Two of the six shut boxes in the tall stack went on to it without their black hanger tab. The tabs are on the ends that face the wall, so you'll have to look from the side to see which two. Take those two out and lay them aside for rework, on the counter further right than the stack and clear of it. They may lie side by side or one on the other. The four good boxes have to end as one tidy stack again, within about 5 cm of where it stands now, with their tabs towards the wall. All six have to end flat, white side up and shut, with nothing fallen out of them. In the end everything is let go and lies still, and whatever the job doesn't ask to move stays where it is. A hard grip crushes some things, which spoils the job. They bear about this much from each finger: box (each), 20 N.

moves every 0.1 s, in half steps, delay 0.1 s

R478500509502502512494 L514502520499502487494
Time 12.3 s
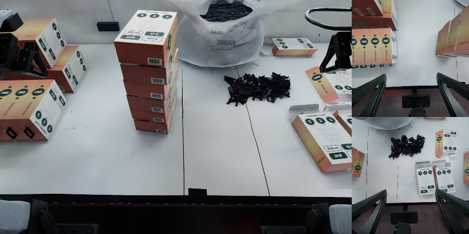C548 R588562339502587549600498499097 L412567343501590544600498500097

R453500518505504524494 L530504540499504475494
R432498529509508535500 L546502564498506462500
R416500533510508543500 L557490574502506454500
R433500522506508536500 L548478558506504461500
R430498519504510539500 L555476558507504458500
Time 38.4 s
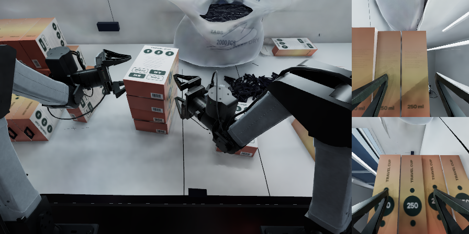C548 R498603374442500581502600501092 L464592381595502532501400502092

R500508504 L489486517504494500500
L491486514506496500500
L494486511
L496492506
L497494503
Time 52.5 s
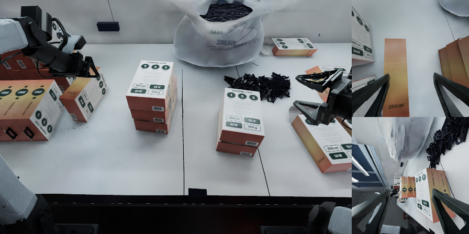C548 R580587352444524579531595493086 L421603389520582553597490478086

L459502499507490517500
L463498497506492515500
L463496499508492514500
L463498499508490514500
L465496499505490513500
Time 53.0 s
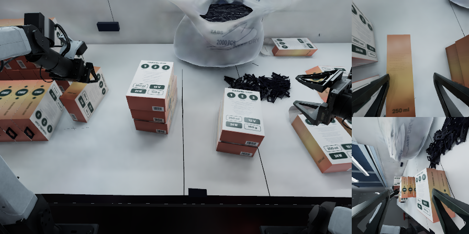C548 R580587352444524579531595493086 L419606389517583554597495477086

L467488498504490511500
L470484501505490509500
L472482500505492507500
L472482500507492506500
L472482500507492506500
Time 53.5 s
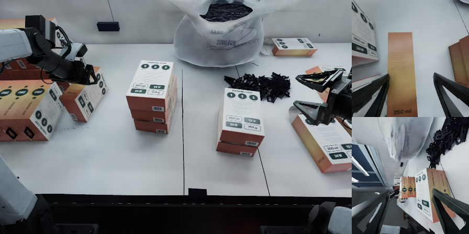C548 R580587352444524579531595493086 L418607389515583554597497478086

L477484501505492507500
L483490500502494506500
L492496501
L496498500
hold
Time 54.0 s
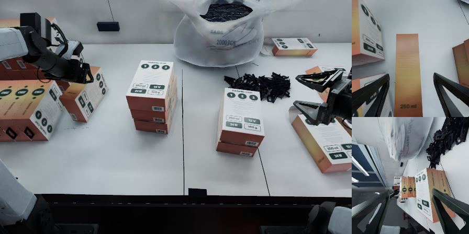C548 R580587352444524579531595493086 L415605389510582556598501481086

hold
L496528506501500497495
L492558512501500497495
L494572507497500497495
L500562500490502497495
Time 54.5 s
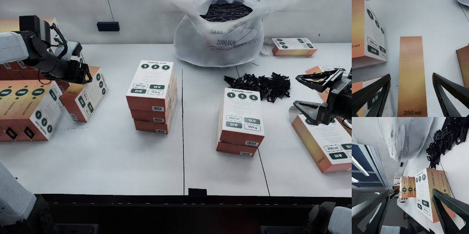C548 R580587352444524579531595493086 L413607391509579560598502482081

L506550498488502496495
L506540498490502497495
L506538498492502497495
L506538498490502497495
L506538498490502497495
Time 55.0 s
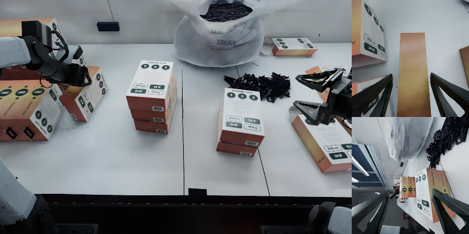C548 R580587352444524579531595493086 L413611391509580559598502482071

L506530498492502497495
L506518498495502498495
L506508498497502499495
L506504498499502498495
L506504498499502498495
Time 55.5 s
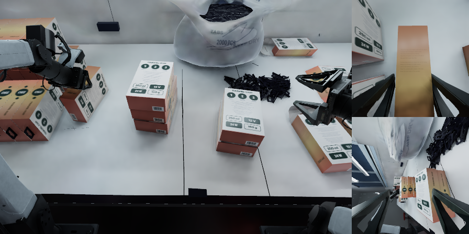C548 R580587352444524579531595493086 L413613391510582557598501482062

L504504499499502498495
L503502501500502500495
L502500499500502500495
L500474500500500500495
L498446501
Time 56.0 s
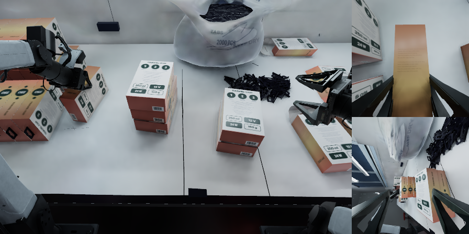C548 R580587352444524579531595493086 L414614390511582556598500481056

L498410505
L497378514510498503500
L494384528517498504500
L493402533523498504500
L494430524519498504500
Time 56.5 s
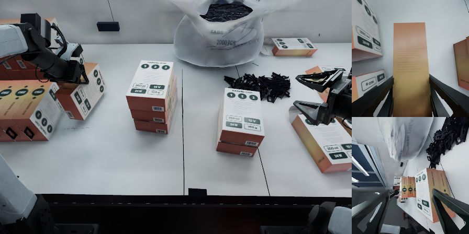C548 R580587352444524579531595493086 L414606388512585550598497481056

L496442517516498502500
L496440519516498502500
L496440519516498502500
L496444517514498503500
L497458510511498502500
